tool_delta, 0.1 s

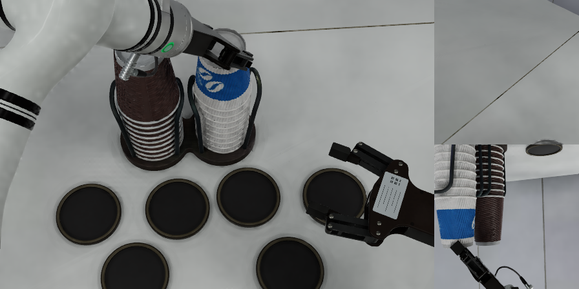R 117 534 242, -92 0 40, -40 0 -92, 64. L 7 555 433, 40 79 48, 76 0 -64, 56. Camera 782, 0 88 47, 100 0 0

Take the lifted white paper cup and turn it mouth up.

R500502501500500500500 L502501496500500500496
